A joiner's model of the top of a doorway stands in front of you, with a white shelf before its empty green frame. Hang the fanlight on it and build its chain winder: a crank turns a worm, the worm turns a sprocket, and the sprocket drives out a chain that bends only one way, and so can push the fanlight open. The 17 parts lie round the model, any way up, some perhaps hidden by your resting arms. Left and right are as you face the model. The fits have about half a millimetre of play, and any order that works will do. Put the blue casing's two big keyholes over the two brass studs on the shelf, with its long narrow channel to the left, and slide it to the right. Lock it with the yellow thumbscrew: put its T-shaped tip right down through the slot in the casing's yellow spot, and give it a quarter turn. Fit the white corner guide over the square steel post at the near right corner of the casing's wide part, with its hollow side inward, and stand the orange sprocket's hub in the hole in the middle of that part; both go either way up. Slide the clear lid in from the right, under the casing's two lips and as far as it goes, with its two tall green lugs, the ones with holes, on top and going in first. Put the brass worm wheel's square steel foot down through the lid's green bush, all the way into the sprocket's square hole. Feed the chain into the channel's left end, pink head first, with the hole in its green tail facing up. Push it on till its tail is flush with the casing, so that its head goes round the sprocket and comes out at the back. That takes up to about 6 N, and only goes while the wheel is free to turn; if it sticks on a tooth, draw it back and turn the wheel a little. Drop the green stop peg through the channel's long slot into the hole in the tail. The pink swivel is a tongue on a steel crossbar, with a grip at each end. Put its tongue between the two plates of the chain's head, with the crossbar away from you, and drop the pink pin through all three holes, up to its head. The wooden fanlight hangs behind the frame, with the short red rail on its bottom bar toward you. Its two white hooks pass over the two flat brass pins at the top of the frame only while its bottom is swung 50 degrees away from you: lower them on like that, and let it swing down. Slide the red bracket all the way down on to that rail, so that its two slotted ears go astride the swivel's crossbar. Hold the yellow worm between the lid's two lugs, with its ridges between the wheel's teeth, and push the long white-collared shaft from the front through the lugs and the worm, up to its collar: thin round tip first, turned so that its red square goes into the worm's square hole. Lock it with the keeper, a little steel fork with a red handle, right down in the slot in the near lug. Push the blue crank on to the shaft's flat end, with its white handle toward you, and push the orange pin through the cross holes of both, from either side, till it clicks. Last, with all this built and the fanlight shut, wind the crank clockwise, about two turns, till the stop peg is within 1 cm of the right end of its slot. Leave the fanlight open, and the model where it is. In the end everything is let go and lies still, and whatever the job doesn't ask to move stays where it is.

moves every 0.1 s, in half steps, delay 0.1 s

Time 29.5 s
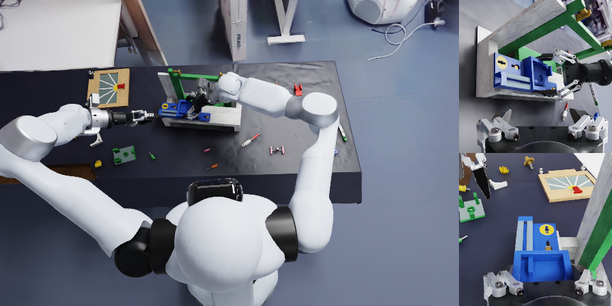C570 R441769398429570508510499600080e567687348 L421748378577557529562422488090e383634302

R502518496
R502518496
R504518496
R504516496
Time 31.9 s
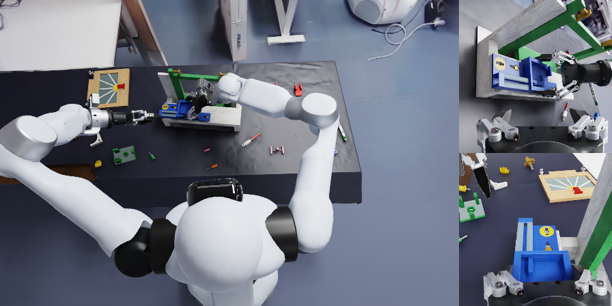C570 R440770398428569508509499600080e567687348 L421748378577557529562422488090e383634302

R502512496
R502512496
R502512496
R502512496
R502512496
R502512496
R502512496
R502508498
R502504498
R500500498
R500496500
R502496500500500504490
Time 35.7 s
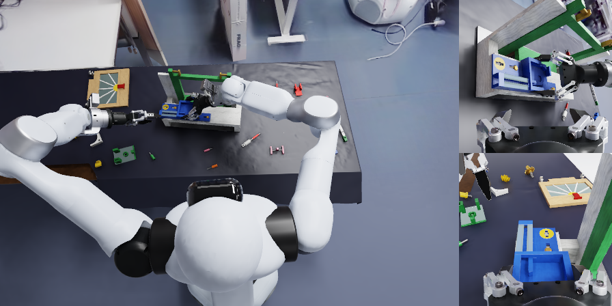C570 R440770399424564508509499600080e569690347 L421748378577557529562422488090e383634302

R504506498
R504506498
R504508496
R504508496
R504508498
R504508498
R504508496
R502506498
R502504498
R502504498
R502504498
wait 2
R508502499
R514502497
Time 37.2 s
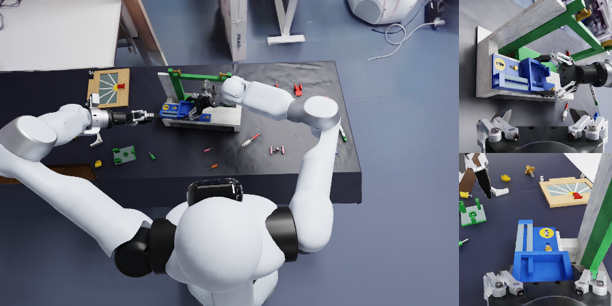C570 R441770398423564507509500600080e569690347 L421748378577557529562422488090e383634302

R512502499
R510502499
R514502497
R512504497
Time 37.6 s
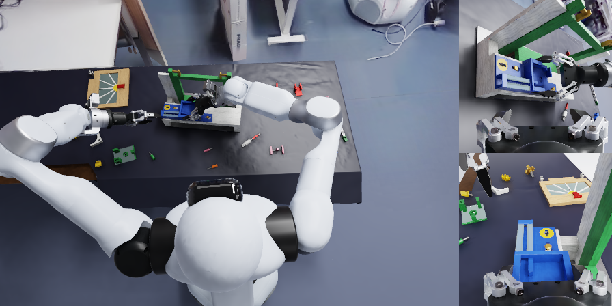C570 R442770398423564507509499600080e571690347 L421748378577557529562422488090e383634302

R500500500
R500500500
hold
hold
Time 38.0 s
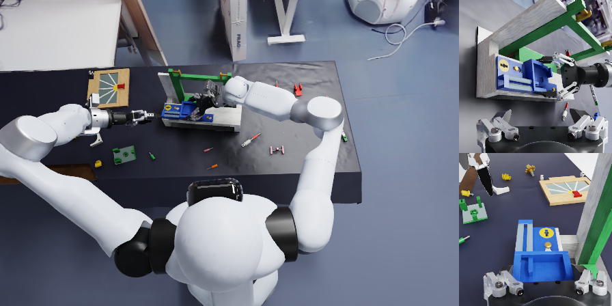C570 R443770398423564507509500600080e571690347 L421748378577557529562422488090e383634302

hold
R500500500
R498500500
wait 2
R504500498
R508500499
R508500499
R508500499
R510500499
R500500500
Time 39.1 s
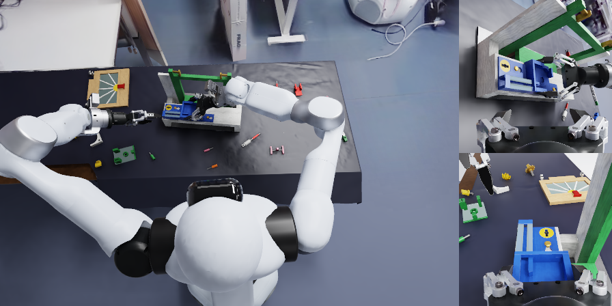C570 R444770398423564507509499600080e572690346 L421748378577557529562422488090e383634302

R500500500
hold
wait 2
R500500500500500500514 L475510486505492513500
R500500500500500500511 L452522472508482523500
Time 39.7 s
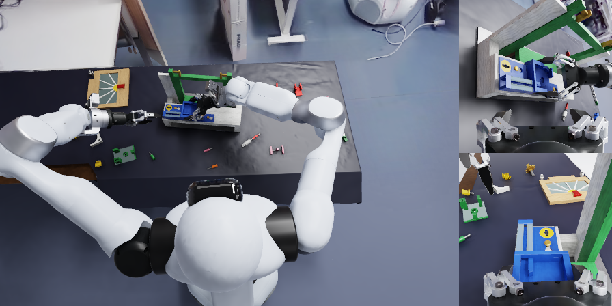C570 R444770398424564507509500600080e572690346 L420749378575559530564424488090e383633301

R500500500500500500509 L467514471503486512500
R496492502 L469516467501490510494
R496492504 L451522467506486519494
R496494502 L455522466505486516500e484482454
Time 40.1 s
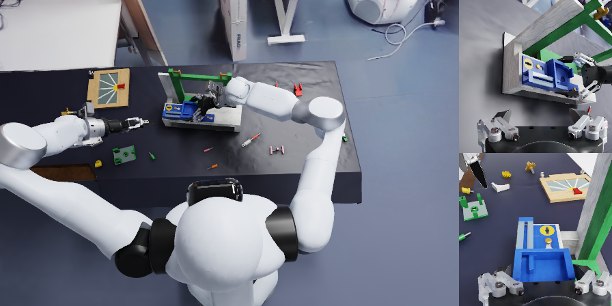C570 R445771398424564507509500600090e573690346 L409753372562567541576435492086e382627293

R504490500 L459522464503486514488e484488454
R512486499 L451522463505486516489
R516486501 L454524460505486516493
R520482498 L452526459505486516488
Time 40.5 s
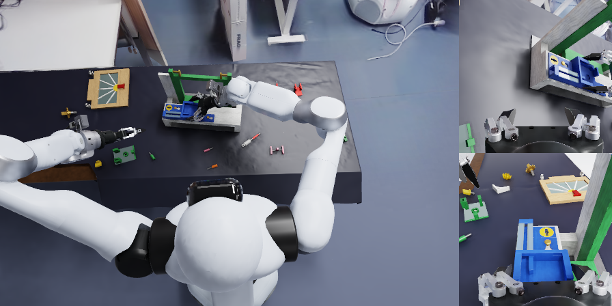C570 R446769398424564507509500600090e574689346 L400757366550572548583444498075e380625286

R526476496 L450526457505486516489
R530474497 L450526459503488516492e487498469
R516484497 L450528459503488516488e485502468
R504494498 L447526463505486516490
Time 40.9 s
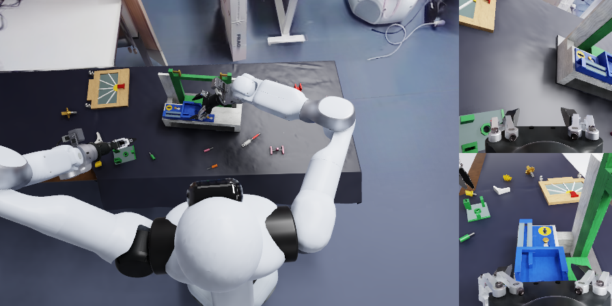C570 R451765398424564508509499600090e578686344 L387763358534576555590457505061e379623281

L450526459505486514493
L452526459505486516489
L448530457503486516491
L454528460503488516494
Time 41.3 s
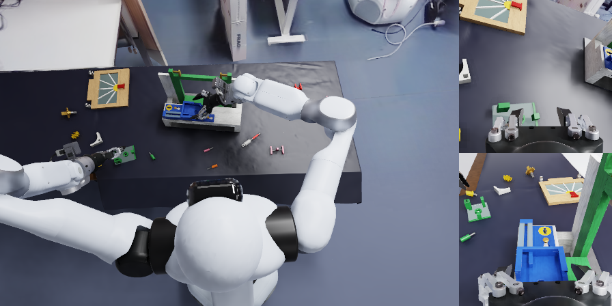C570 R451765397424564507509500600090e579686344 L377767352520577561594467512050e377624279

L450530459503486516500
L450532455503486516500e479518486
L452530457503486516500e477522486
L453526462505486516500
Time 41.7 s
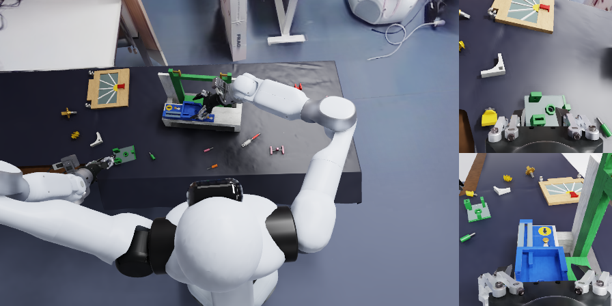C570 R451765397424564507509500600090e579686344 L365772344503577564596480520047e375626278

L459524466503486516500
L465526465501488514500
L480518476501494508500e478522476
L482518478499492508500e475522466
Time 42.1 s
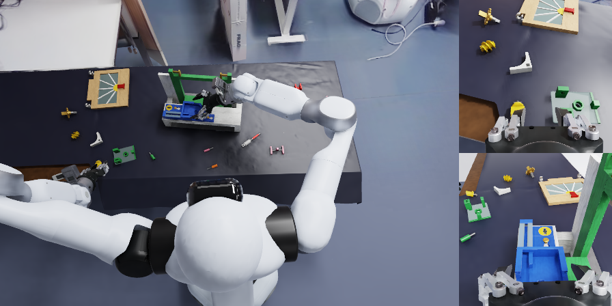C570 R451765397424564507509500600090e579686344 L357776339489575566596490528047e372630278

L481510486503492508500
L489508489503494506500
L489510485499494506500
L493510487500496504500e481516466
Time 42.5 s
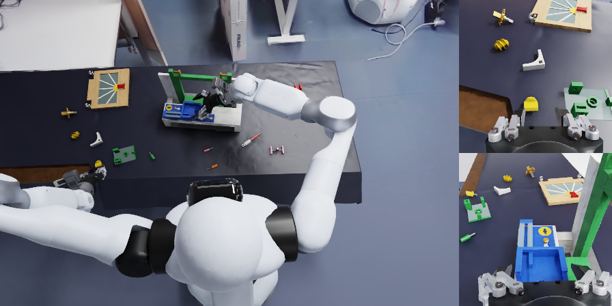C570 R451765397424564507509500600090e579686344 L352778336480573566594496533047e368634273

L495508491502498504500e478520456
L491506493504494504500
L491504493502496504500
L499506494
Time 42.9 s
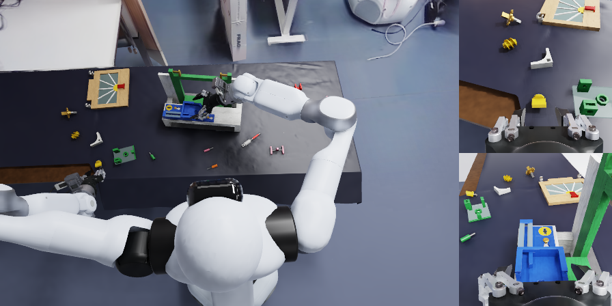C570 R451765397424564507509500600090e579686344 L350779334476571566594499535047e365637269

L500504496e490510475
L500504498e490510473
hold
hold
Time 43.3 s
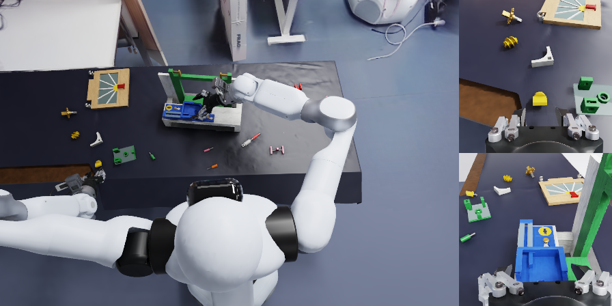C570 R451765397424564507509500600090e579686344 L350780333475571566594500535047e364639266

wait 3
L495514512506498503500
L492522523510498503500
L494526524510500501500
L492514517506500503500e479540464
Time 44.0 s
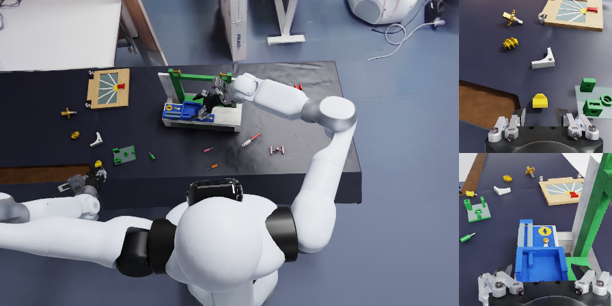C570 R451765397424564507509500600090e579686344 L349783337474568569593499536047e361645263

L493512513e484536460
L495508516504498500500
L495508514
L497510514504500500500
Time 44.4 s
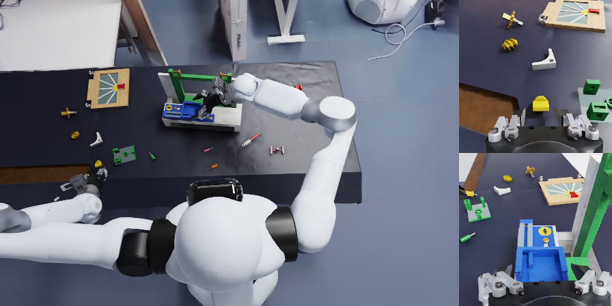C570 R451765397424564507509500600090e579686344 L348786339473566570593499537047e358651259

L497506510
L497508506
L497508510e494520477
L497508510e494520477
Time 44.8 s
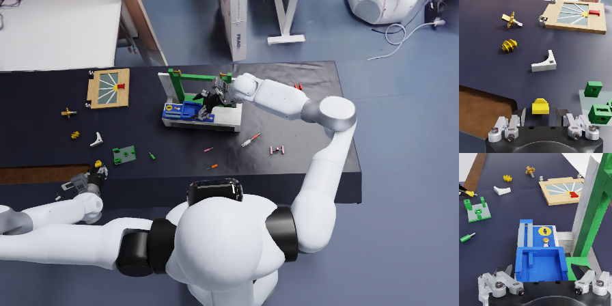C570 R451765397424564507509500600090e579686344 L347787340473566571593499536047e357654257

L495500508
L498498504
hold
hold
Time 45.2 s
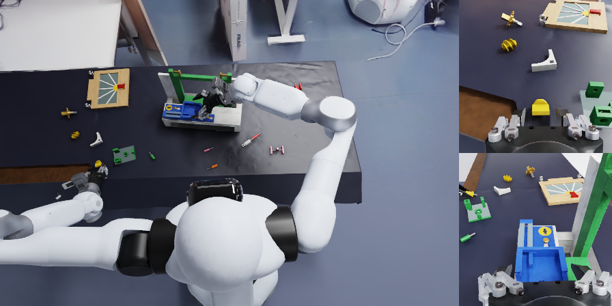C570 R451765397424564507509500600090e579686344 L347788341473565571593499536047e356656255

L500500500500500500460
L500500500500500500460
L500500500500500500465
L500500500500500500476
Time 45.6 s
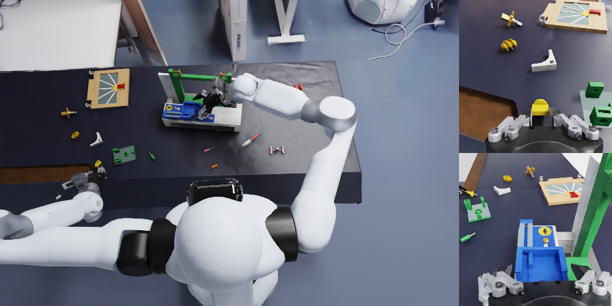C570 R451765397424564507509500600090e579686344 L347788341473565571593499536025e356656255

L500500500500500500476
L500500500500500500476
L500484500
L500468500
L502450502
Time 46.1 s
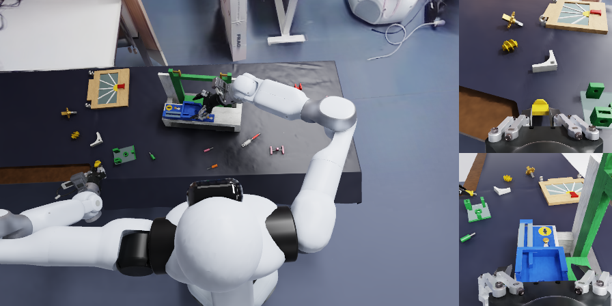C570 R451765397424564507509500600090e579686344 L346785341473565571593499536025e357652256

L504444500
L504464500
L504488500e503492490
L504500498e499502488
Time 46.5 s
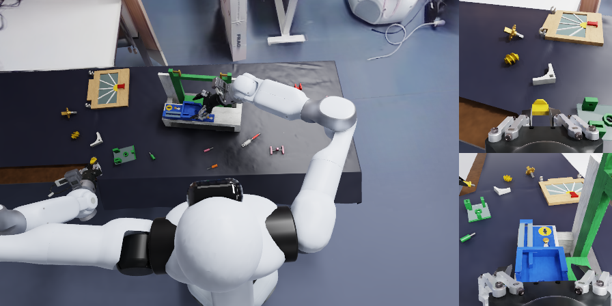C570 R451765397424564507509500600090e579686344 L346778342473565571593500536025e360645257

hold
hold
hold
hold
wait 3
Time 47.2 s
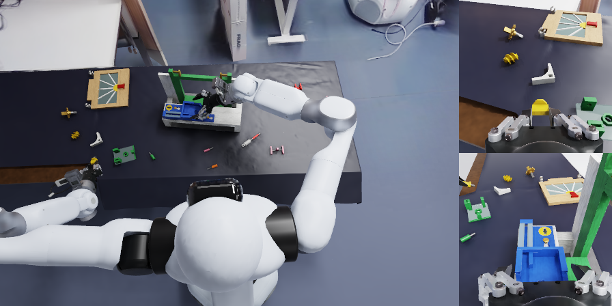C570 R451765397424564507509500600090e580686344 L347778342473565571593499536025e360645256

R509472495492512503500 L510488505493512509490
R519444492483524508500 L517476514486522519490
R514454495489516507500 L513478515493516513490
R515472491487514507500 L517480516493516513490
R523474488481522508500 L521476514486522521490
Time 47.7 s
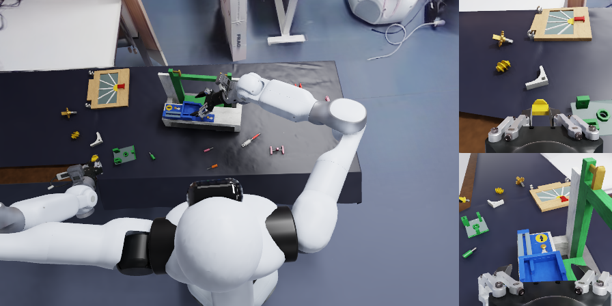C570 R454756396422561511522511597090e587686340 L349774343474568569596512524025e363639260

R533486489479528510500 L528468525486528523490
R528500484479526512500 L530472525486528523490
R526522482477526512500 L528474523486528523490
R525530486477526512500 L530474525486528521490e524468520
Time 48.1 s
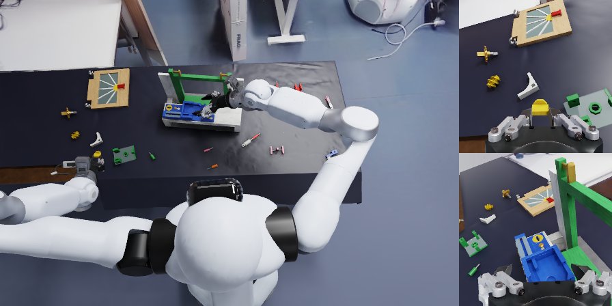C570 R460755394420557518540528587090e594689336 L355768348476571566595530502025e367632265

R513522489487514507500 L530476525486528521490e524470520
R504508496 L532474527488530521490
L532476527486530521490
L532480525486530521490
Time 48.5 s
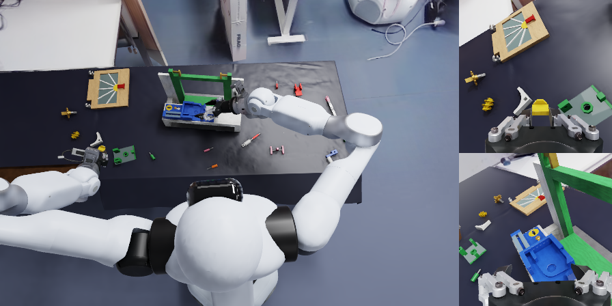C570 R461758393419556520544535583090e597692333 L360764352478575563588543479025e373626270

Re498486504 L533478529488530521490
Re498484504 L536482527486530521490
L537482530486532521490
L535484529488532521490e532478527
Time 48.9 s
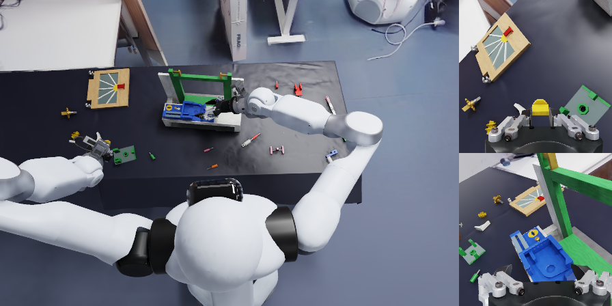C570 R461758393419556520544534583090e597690333 L366760357480577560575552459025e379620276

L536486527488530519490e530482525
L535486529488530519490
L535484531488532519490
L533486531488532519490
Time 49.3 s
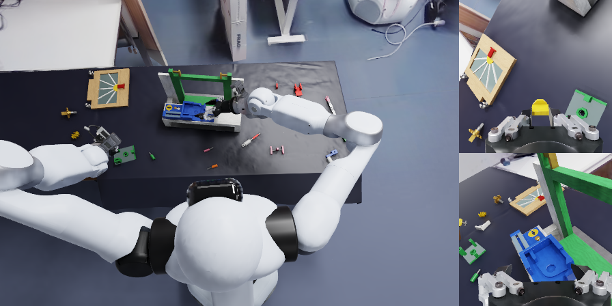C570 R461758393419556520544534583090e597690333 L374757363482580557556556439025e387616283

L533486533488532519490
L535488533488532519490
L535488533490534519490
L535490533490534519490e536490525
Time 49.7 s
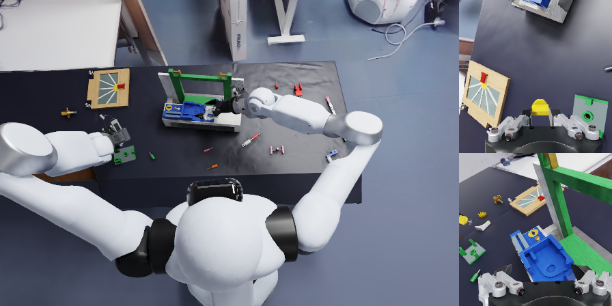C570 R461758393419556520544534583090e597690334 L381755369484583554532556423025e396612290

Re498488504 L535492533488532517490e534492523
Re498488504 L535490535488532517490
L535490535490534517490
L537492534491534515490
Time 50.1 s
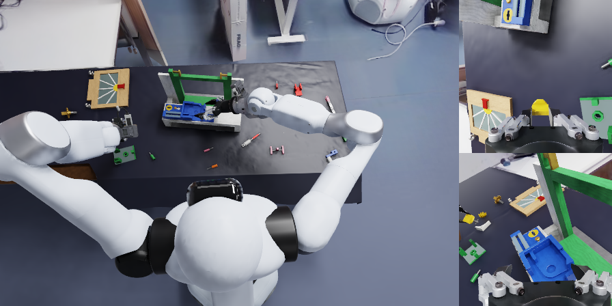C570 R461758393419556520544534583090e596689334 L389753375486586550502550414025e405610295

L535494533491534515490
L535492535493534515490e519502516
L535494533491534515490e509504511
L537496534491534515490
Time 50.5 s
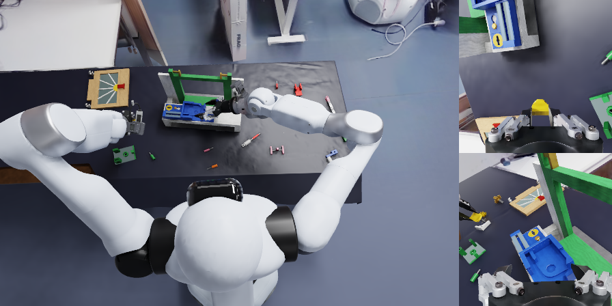C570 R461758393419556520544534583090e596689334 L396753380488588546478543413025e411610299

L539496536493536513490
L537496534493536513490e505508513
L533498531493534513490e491510509
L537498534493534511490
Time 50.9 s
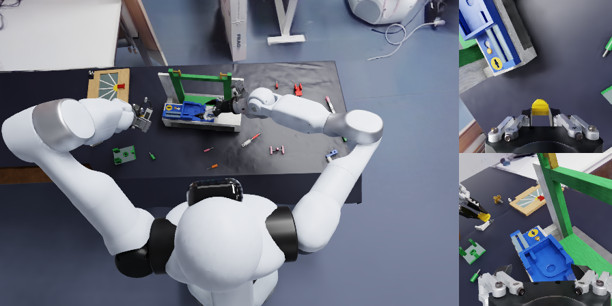C570 R461758393419556520544534583090e596689334 L403753386490590543452534419025e414610303

L537498532493534511490
L533498533493536513490e495512514
L531500531493536513490e481516512
L535500531493534509490
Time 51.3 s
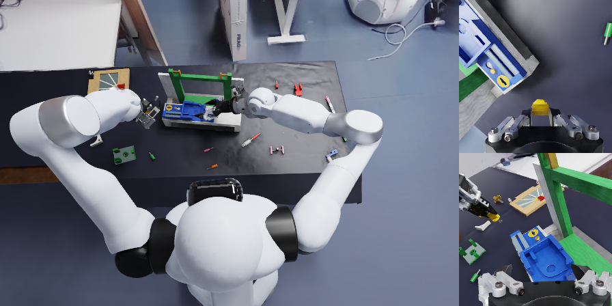C570 R461758393419556520544534583090e596689334 L411753392492592539427522435025e415613306

L535500529493536509490
L533500531493536511490e492518517
L531502529493536511490e479522514
L533502529495536508490
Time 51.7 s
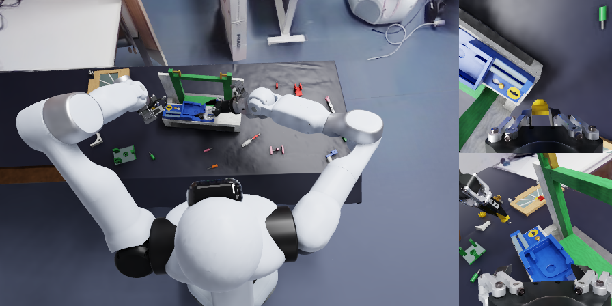C570 R461758393419556520544534583090e596688334 L416754395494593536413512453025e415615309

L530502527495536508490
Re498490504 L530502527495536510490
Re498490504 L528504527495536510490e482524516
L528504525495536508490e472528516
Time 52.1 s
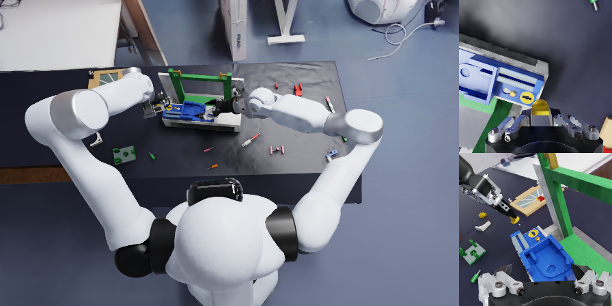C570 R461758393419556520544535583090e596688334 L422755400497595532403504478025e415619313

L528504525495534506490
L526502522495534508490
L517502516498522504490e491518511
L509508511500508500490e481518506
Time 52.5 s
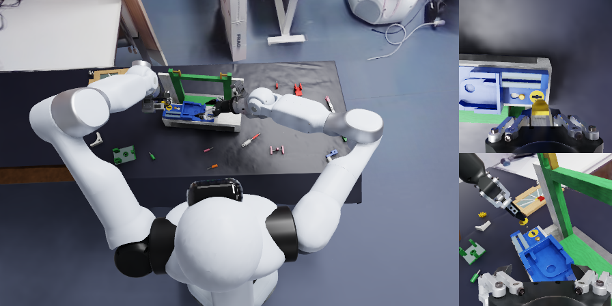C570 R461758393419556520544534583090e596687334 L427756403499596529400498502025e413623316

L503514506
L504516504500502500490
L504512504500504502490
L504512504
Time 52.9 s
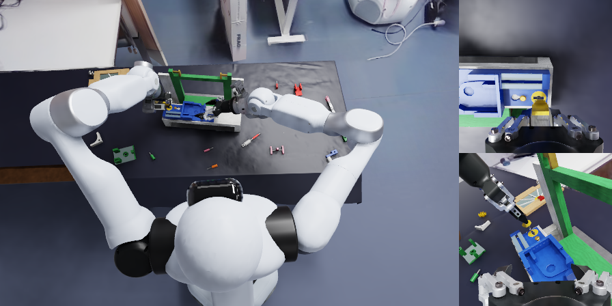C570 R461758393419556520544534583090e596687334 L427759403500596529400498504025e411626317

L506512505e487516507
L504510504e484516505
L504504504
L502500504
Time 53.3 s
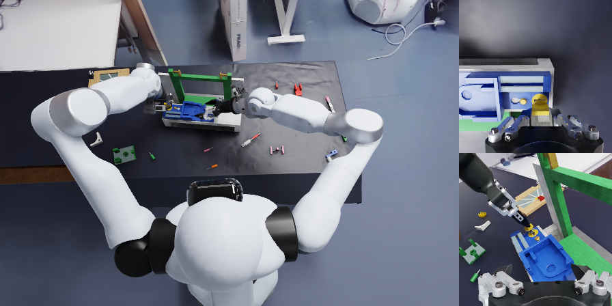C570 R461758393419556520544534583090e596687334 L428761404499596528400498506025e409628318

L502498504
L502498504
L502498504
hold
hold
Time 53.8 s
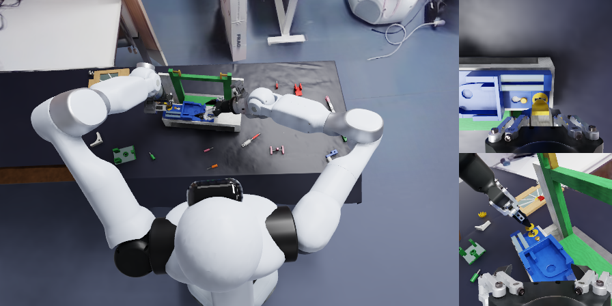C570 R461758393419556520544534583090e596687334 L428761404499596529400498506025e409628318

hold
L500500502496502500490
L498500504492504499490
L497500506
L500504504
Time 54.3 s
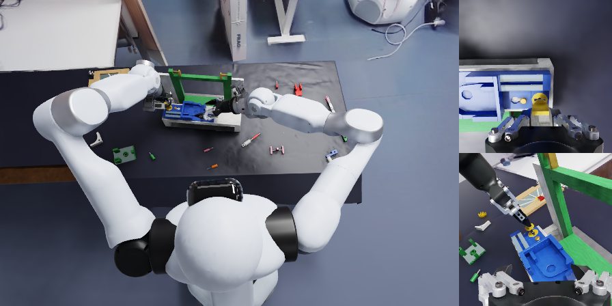C570 R461758393419556520544534583090e596687334 L428761405500597526400498507025e410629319

L502506498
L502506498
L502506500
L502508498
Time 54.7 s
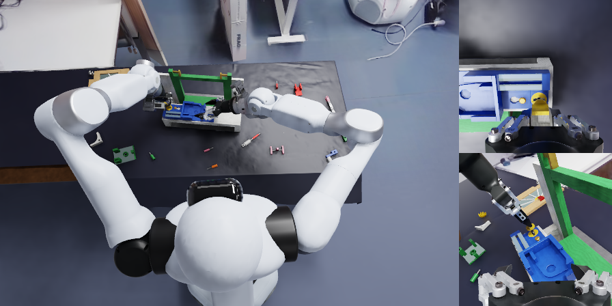C570 R461758393419556520544534583090e596687334 L428762405500597526400498507025e410630320

L502508500
L502506500
L500510500
L500514500
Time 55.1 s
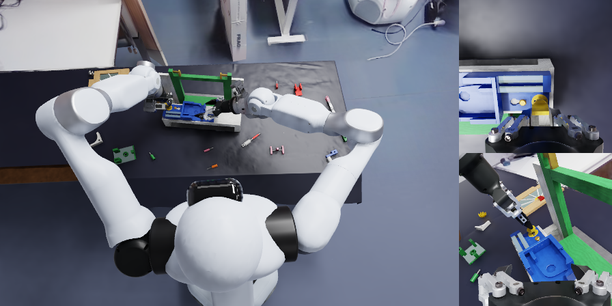C570 R461758393419556520544534583090e596687334 L428764404500597526400498507025e410630320

L500510500
L500510500
L500512500
L500510500
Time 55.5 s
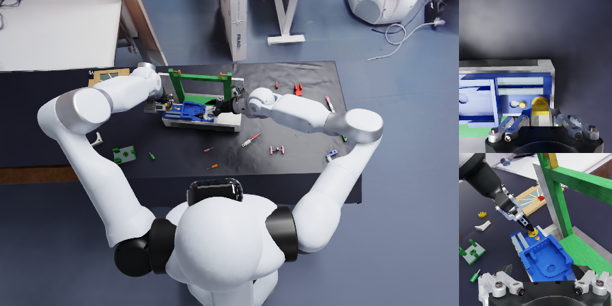C570 R461758393419556520544534583090e596687334 L428766404500597526400498507025e409632321

Le490506499
Le490504499
hold
hold
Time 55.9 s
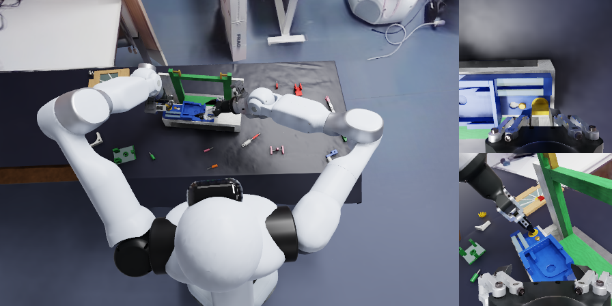C570 R461758393419556520544534583090e596687334 L428766404500597526400498507025e408633321

hold
L500502500500516500490
L500502500500532500490
L500502500500538498490
L500502500500538498490
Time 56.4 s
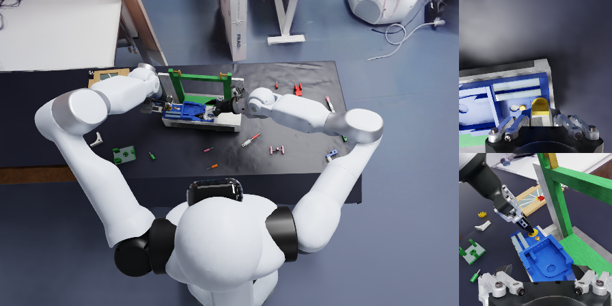C570 R461758393419556520544534583090e596687334 L428766404504597526403498523025e407633321

L500502500498536498490
L500502500498536500490e511502507
L500502500500536500490e515500507
L500502500500538500490
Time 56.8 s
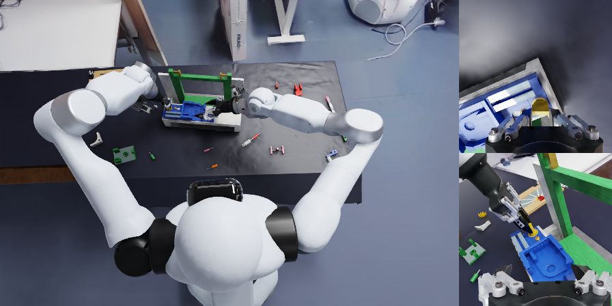C570 R461758393419556520544534583090e596687334 L428766404511597523413498549025e406634321

L500502500500538500490
L498502500500538500490
L498502500498538500490
L498502500498536500490
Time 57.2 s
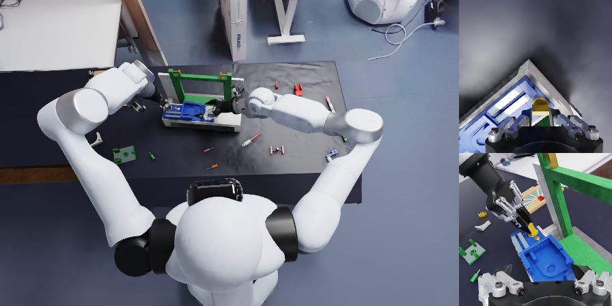C570 R461758393419556520544534583090e596687334 L428766403518597519431498572025e407635322

L498502500500536500490
L498502500500538500490
L498502500498538502490
L498502500498538502490
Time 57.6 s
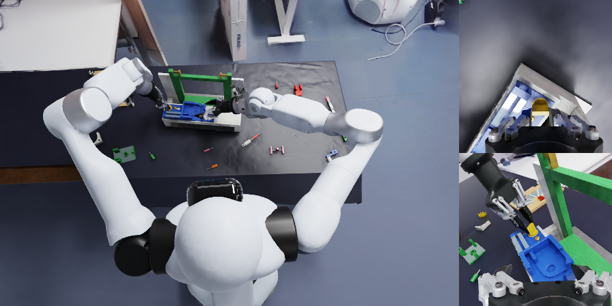C570 R461758393419556520544534583090e596687334 L428766403523596513454498589025e408638324

L498504502500538500490e495524510
L498504502500536500490e491526509
L500504502500536500490
L500504502500536502490
